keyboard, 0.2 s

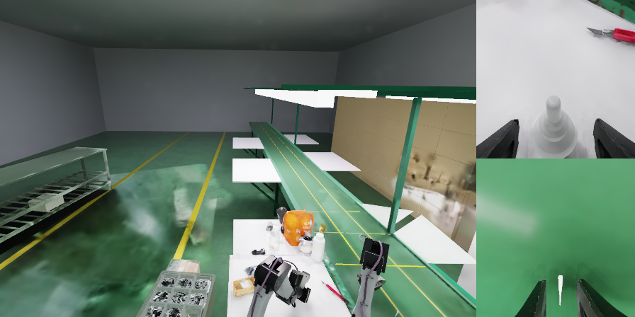R 695 1044 980, 0 100 2, 38 2 -92, 21. L 344 1008 964, 55 54 64, 76 0 -66, 55. Camera 1035, 0 28 96, 100 0 0

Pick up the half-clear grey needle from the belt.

R> d1 f4 x1 L> d1 x1
